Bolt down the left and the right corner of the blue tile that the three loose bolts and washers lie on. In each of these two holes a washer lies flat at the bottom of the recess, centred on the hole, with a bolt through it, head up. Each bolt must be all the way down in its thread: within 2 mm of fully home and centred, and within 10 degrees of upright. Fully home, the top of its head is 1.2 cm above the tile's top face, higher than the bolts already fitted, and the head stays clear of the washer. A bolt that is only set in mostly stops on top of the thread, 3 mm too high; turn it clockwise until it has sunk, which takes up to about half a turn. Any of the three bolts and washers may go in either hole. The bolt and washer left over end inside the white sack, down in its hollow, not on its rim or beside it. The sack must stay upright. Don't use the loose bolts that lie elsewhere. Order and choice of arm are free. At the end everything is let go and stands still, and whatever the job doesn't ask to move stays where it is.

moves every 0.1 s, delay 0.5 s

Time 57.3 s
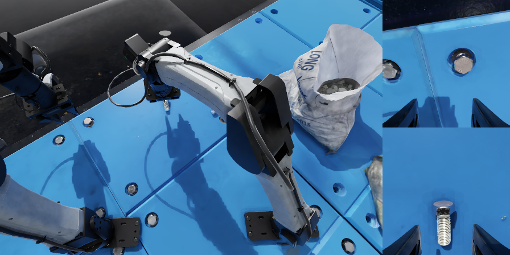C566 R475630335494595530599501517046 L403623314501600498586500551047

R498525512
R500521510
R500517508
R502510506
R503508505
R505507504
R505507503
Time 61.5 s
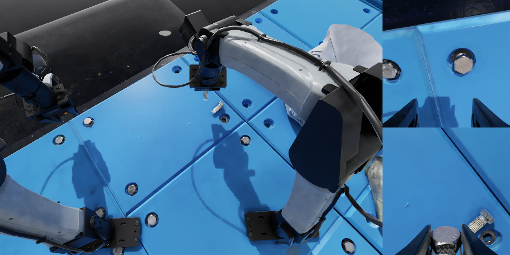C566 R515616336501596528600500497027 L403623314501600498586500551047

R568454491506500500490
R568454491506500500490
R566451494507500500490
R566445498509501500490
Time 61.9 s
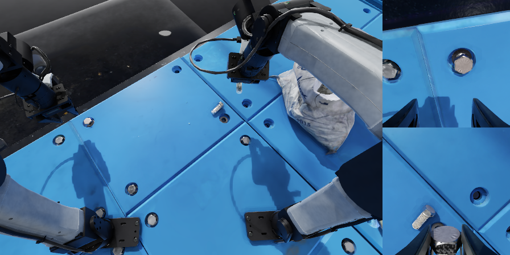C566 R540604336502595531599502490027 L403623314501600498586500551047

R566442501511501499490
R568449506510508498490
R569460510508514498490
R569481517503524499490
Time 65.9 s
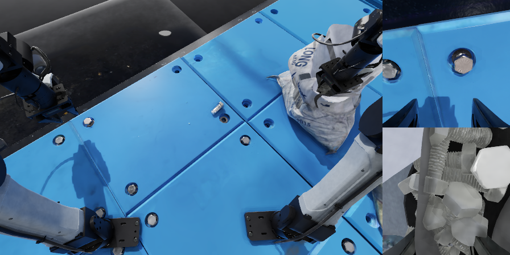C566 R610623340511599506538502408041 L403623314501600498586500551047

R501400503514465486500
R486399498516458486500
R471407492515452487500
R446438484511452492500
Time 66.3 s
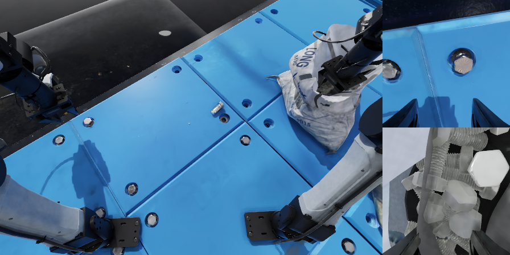C566 R610618340512599506546499411041 L403623314501600498586500551047

R426466482507452496500
R414498483500464501500
R415519487495476503500
R422534492491492505500
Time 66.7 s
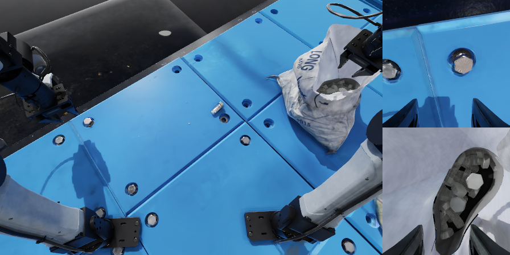C566 R610592339520595523573502431041 L403623314501600498586500551047

R428541493488505507500
R434542494488516507500
R437550494485521507500
R438557492483524508506
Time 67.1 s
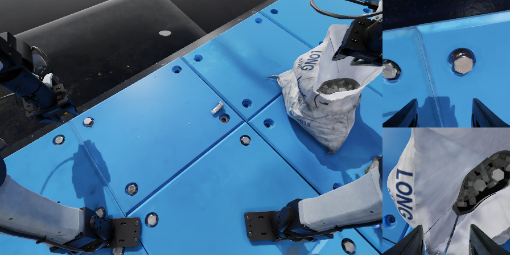C566 R586586334511594532594501465041 L403623314501600498586500551047

R438557492483525508506
R437554491484525509500
R435551493485525511500
R438544494487523512500
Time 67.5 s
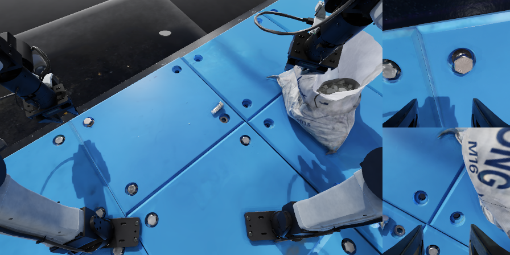C566 R562597335506598521592503462041 L403623314501600498586500551047

R441536497490521512500
R455523499494517511500
R465514500496513509500
R479504500498508507500
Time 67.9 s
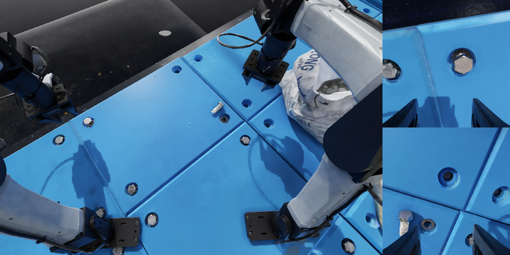C566 R542616334502600501582499443046 L403623314501600498586500551047

R486500501500504505500
R490498500500502504500
R491498500501501503500
R491498500501500503500
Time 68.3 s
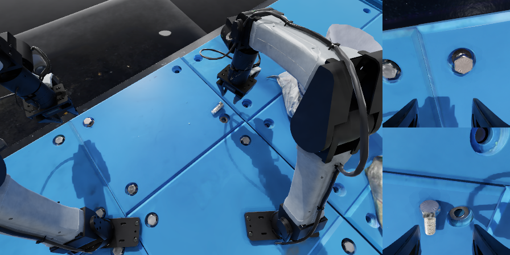C566 R528627334495599491571497430046 L403623314501600498586500551047

R492499499500499503500
R493499499
R495499499
R498499500
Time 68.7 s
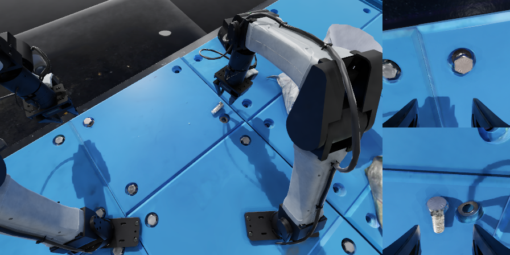C566 R527627334493599491568498427046 L403623314501600498586500551047

hold
hold
hold
R500507502496500505500
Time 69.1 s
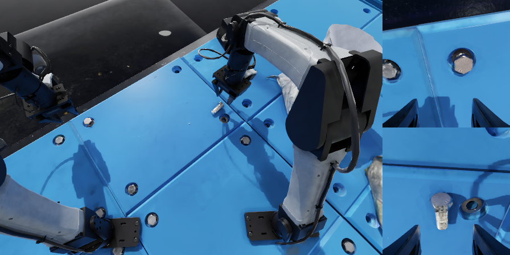C566 R525627334491599491568499427046 L403623314501600498586500551047

R500515502490500510500
R499524501486500515500
R502530499483501517500
R501525498485500515500
R498518498489499513500
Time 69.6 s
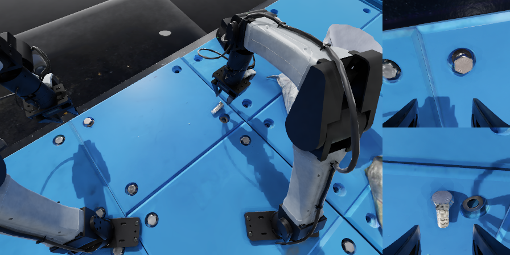C566 R524627334489599491568500427046 L403623314501600498586500551047

R497509498494498510500
R498505498496499508500
R501502498497499505500
R503502497497500503500
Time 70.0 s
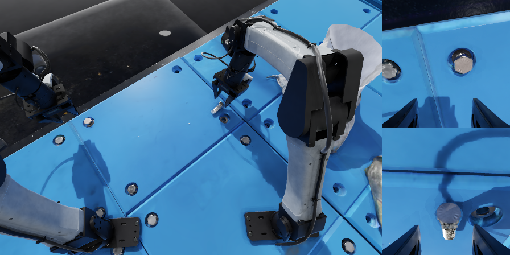C566 R525636335476594476567498425046 L403623314501600498586500551047

R504502497
R504501497
R505502497
R505502498
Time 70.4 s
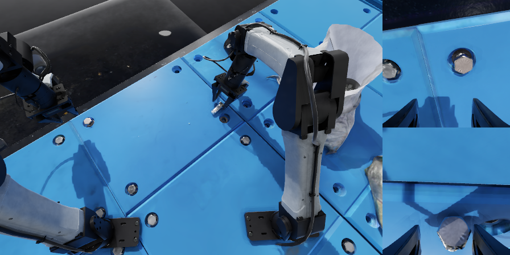C566 R523638336468591472568501426046 L403623314501600498586500551047

R504502498
R502501499
hold
hold
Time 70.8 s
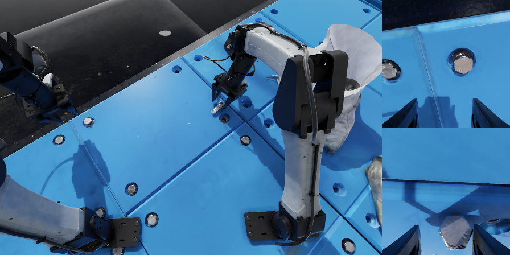C566 R523638335467590472568501426046 L403623314501600498586500551047

hold
R500500500500500500468
R500500500500500500468
R500500500500500500485
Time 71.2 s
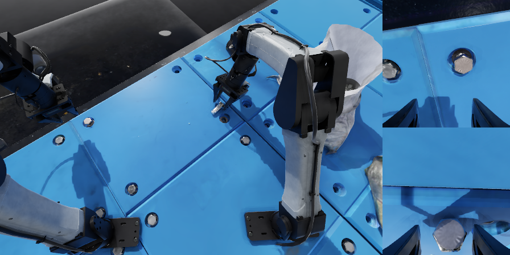C566 R524638335467590470567500426046 L403623314501600498586500551047

R500500500500500500489
R500500500500500500489
R500500500500500500489
R501491499502498498490
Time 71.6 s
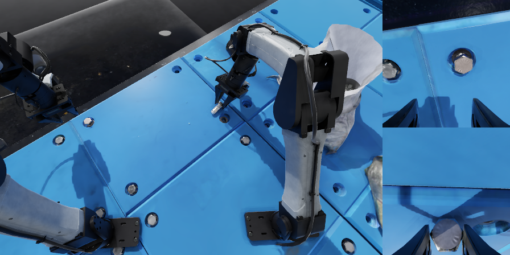C566 R524638335467590470568500426027 L403623314501600498586500551047

R501481497504496496490
R504463492512487490490
R507445491521479484490
R507445485532470480490
R510455480538465478490
R516474476540464478490
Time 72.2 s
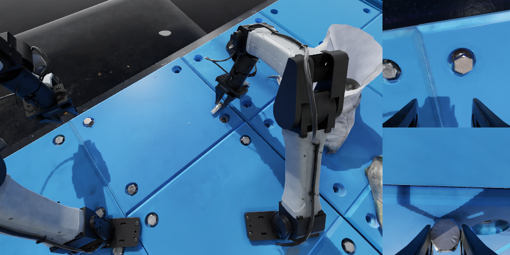C566 R524638334468589469568499427027 L403623314501600498586500551047

R522487474539465477490
R524491473539465480490
R523489473541465482490
R521487473542465487490
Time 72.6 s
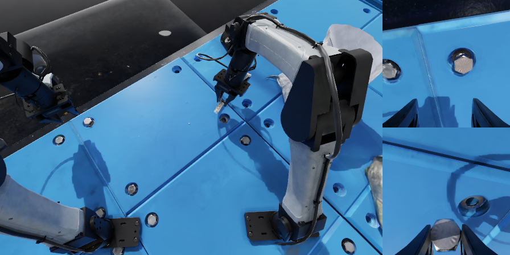C566 R523626330486598489584507446027 L403623314501600498586500551047

R520489472542465490490
R518499473537468493490
R514509473532470495490
R509517477521477496490
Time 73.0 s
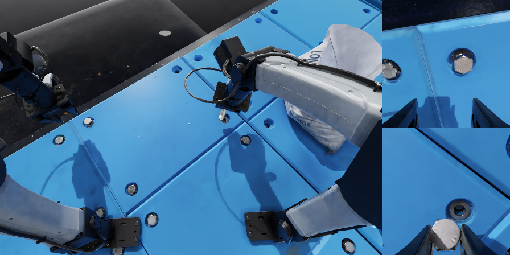C566 R526626322495594533598511485027 L403623314501600498586500551047

R505520479513482497490
R500512486507488498490
R499505490504492499490
R499500493503496500490
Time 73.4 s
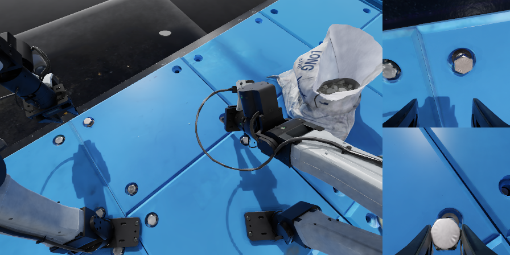C566 R531624316479568570597508521027 L403623314501600498586500551047

R500499495503498500490
R501499495
R502499495
R501498496
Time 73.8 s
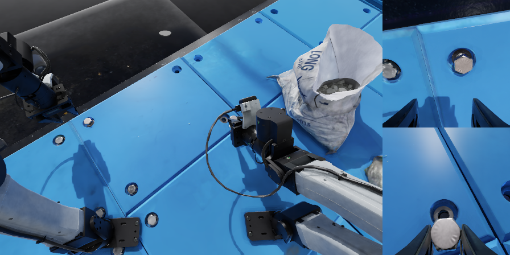C566 R532630312471563572593502536027 L403623314501600498586500551047

R500497498
R500498500
hold
hold
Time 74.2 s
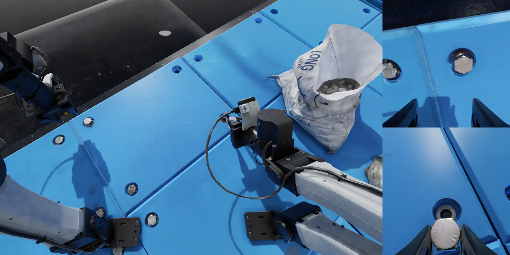C566 R532630311470562572593502537027 L403623314501600498586500551047

hold
hold
hold
R498501506502500501490
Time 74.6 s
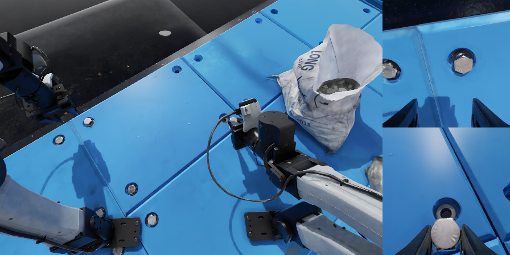C566 R532629311469561573593502538027 L403623314501600498586500551047

R496502513504500502490
R494507515503500502490
R495513513501501501490
R496512513502501501490
R496512513503501501490
R499517507498501499490
R501522500494501498490
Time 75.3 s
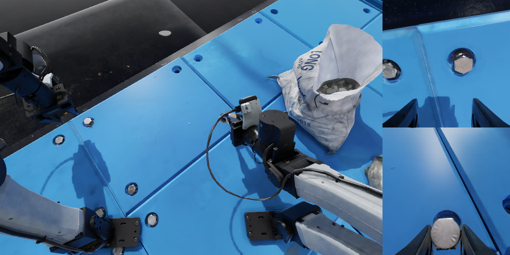C566 R531628315468554578593501538027 L403623314501600498586500551047

R502521497493500498490
R502520497493500498490
R502520497493500498490
R502521496493501497490
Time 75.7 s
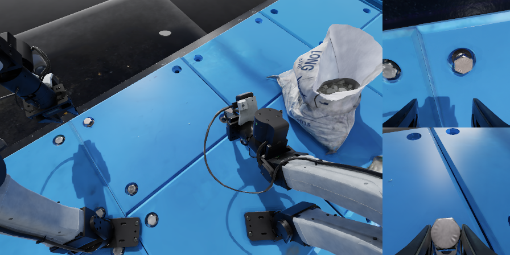C566 R529629320467549580593501538027 L403623314501600498586500551047

R502521496493501497490
R503520496494501498490
R503519497494501498490
R503519496493500498490
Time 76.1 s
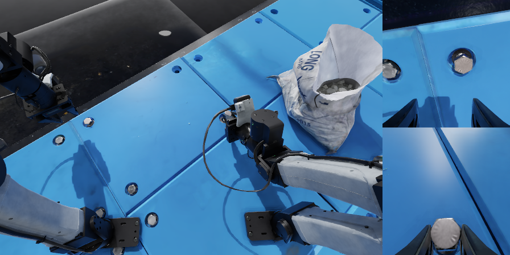C566 R529634319468554578593501538027 L403623314501600498586500551047

R503518494493500497490
R502519497495501498490
R501519500496501499490
R500520502497501499490
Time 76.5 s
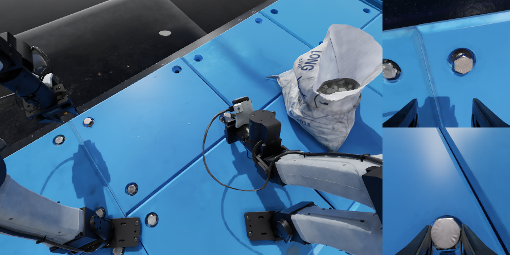C566 R529636319468555577593501538027 L403623314501600498586500551047

R500521502497501499490
R500515502
R501510501
R502507500
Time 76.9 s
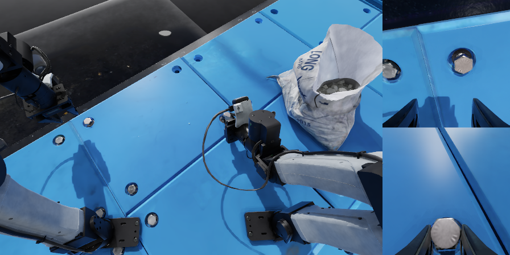C566 R529636320467553578593501538027 L403623314501600498586500551047

R501506500
R501506500
R501506500
R501505501
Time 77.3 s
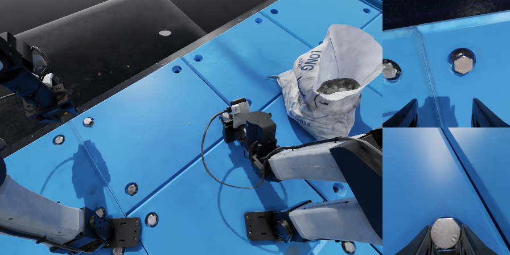C566 R529640320468554578593501538027 L403623314501600498586500551047

R501504501
R501503500
R501503500
R501503500
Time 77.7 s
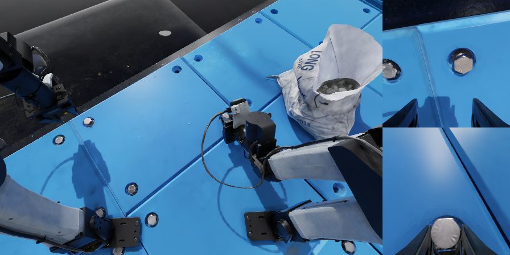C566 R529640320468555577593501538027 L403623314501600498586500551047

R501503500
R500502500
R501502500
hold
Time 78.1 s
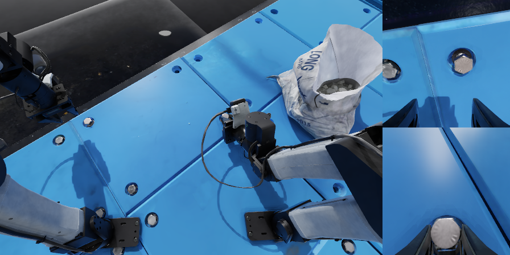C566 R529640321468554577593501538027 L403623314501600498586500551047

hold
hold
hold
hold
R500501499500500500538
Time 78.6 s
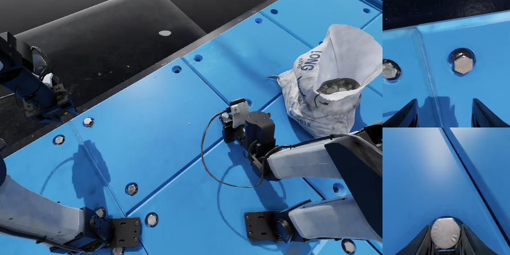C566 R529641321468555577593502537027 L403623314501600498586500551047

R500501499500500500538
R500498500501500500522
R499498500
R499498500
R499498500
R499496500498495499500
R499494500495490498500
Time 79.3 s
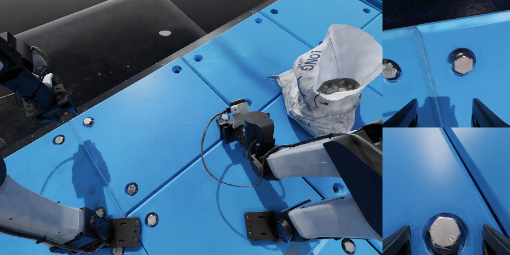C566 R529642321469556577593502536063 L403623314501600498586500551047

R497487500490478495500
R496482500486468492500
R493481501486460489500
R489482503489454488500
R486482506493450487500
R486483511496448487500
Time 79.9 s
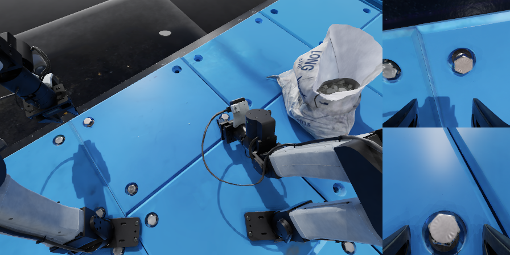C566 R530641320466564569590503543063 L403623314501600498586500551047

R488484513500447485500
R491486515502447484500
R493489514504448481500
R495493514506448479500
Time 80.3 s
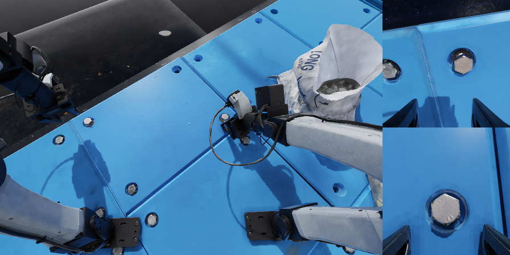C566 R533640316459586530570509570063 L403623314501600498586500551047

R498498513508449477500
R501501513509450476500
R503505511508459479500
R503507510508467484500
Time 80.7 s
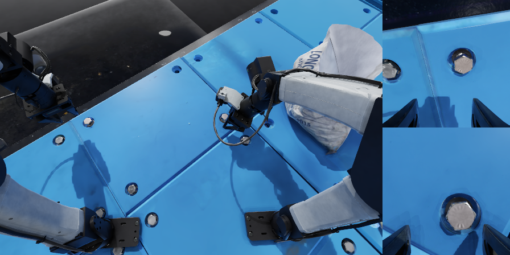C566 R532637317466594500531511595063 L403623314501600498586500551047

R503506509506478489500
R502504508504484493500
R500501507503490496500
R498500507503493498500
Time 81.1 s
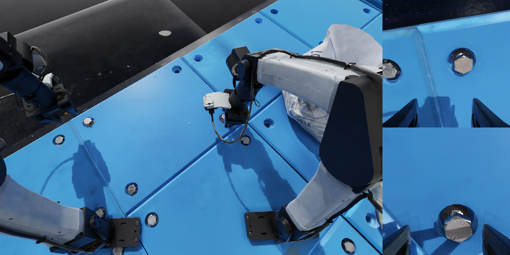C566 R532638319491599493485506599063 L403623314501600498586500551047

R496499507502495500500
R495498506502496500500
R495498505502497501500
R496498505502497501500
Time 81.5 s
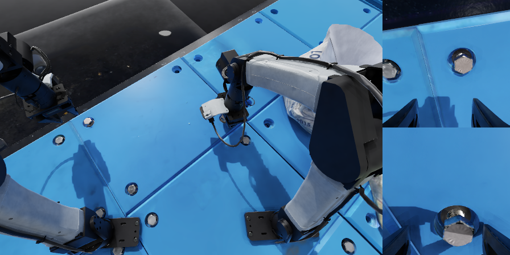C566 R534640319502600494469506595063 L403623314501600498586500551047

R497498505
R498498504
R498499502
hold
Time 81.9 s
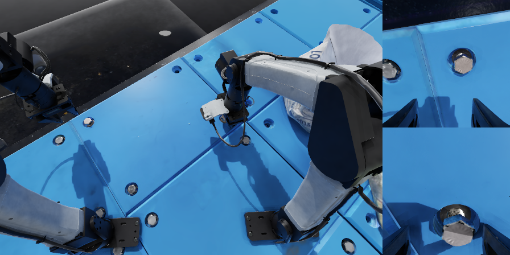C566 R534640320504600495466506594063 L403623314501600498586500551047

hold
hold
R498501500
R497502501
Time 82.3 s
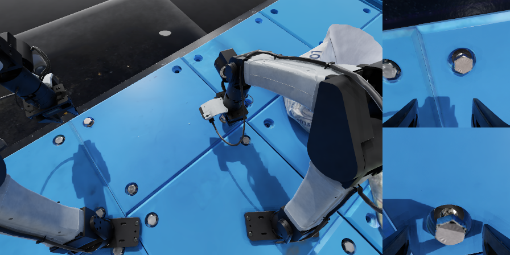C566 R534639321503600497465504593063 L403623314501600498586500551047

R497503501500501500460
R498504501500501500460
R499503500500501500477
R500502500500501500493
R500502500499501500494
R500502500499501500494
R500506500500524500504
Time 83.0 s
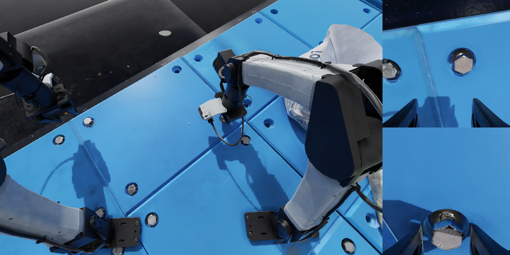C566 R533640322503600497464504593026 L403623314501600498586500551047

R500507499500547500500
R500508499499566500500
R501509498499576500500
R501508498499581500500
R501509497499584500500
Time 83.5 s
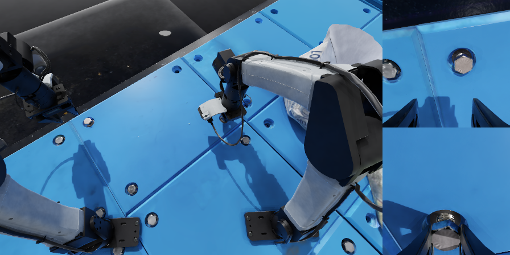C566 R533640322503600497467504594025 L403623314501600498586500551047

R501510497499585501500
R501510497499586501500
R501510497499586501500
R500500500500500500500
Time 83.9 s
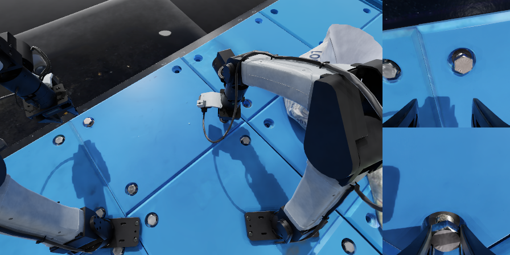C566 R531641321502600496529503596025 L403623314501600498586500551047

R500500500500500500500
R500500501500496500500
R500500501500496500500
R500501501500496500524
